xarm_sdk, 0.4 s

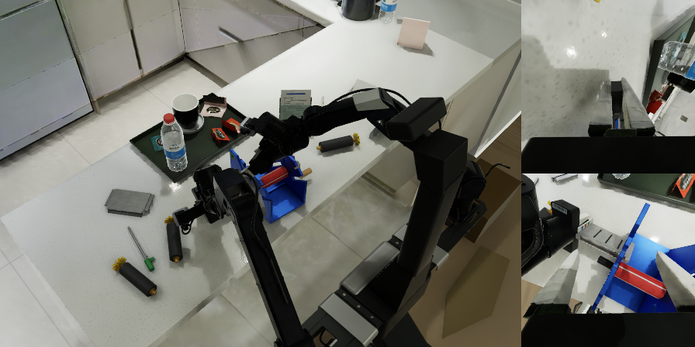R 442 59 163, 62 25 -74, 34 -94 -3, 98. L 518 178 26, 69 -13 -71, 70 -9 70, 12. Camera -235 649 1148, 48 -45 -75, -69 -73 0
right.set_servo_cartesian([441.7, 58.9, 163.0, -177.4, -42.1, 18.1])
right.set_gripper_position(842)
left.set_servo_cartesian([517.7, 177.9, 26.1, 135.3, 1.3, 81.0])
left.set_gripper_position(103)

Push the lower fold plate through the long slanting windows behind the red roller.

right.set_servo_cartesian([424.0, 50.1, 176.6, -188.1, -44.2, 40.7])
right.set_gripper_position(850)
left.set_servo_cartesian([516.0, 163.5, 26.2, 135.5, 1.3, 80.7])
left.set_gripper_position(0)
